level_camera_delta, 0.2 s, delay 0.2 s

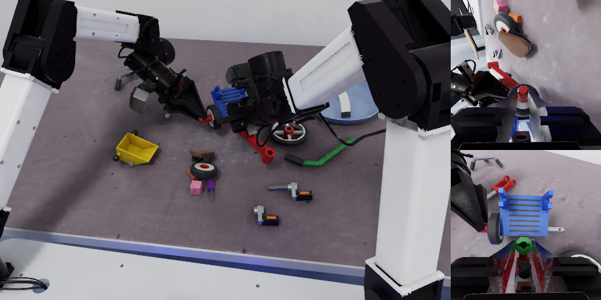R 26 491 661, -35 64 68, 90 3 43, 24. L -56 492 668, 73 54 -43, -30 81 51, 16. Camera 550, -1 66 75, 100 1 0

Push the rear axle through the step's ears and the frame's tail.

R497500499500499501486 L501499501500500500514
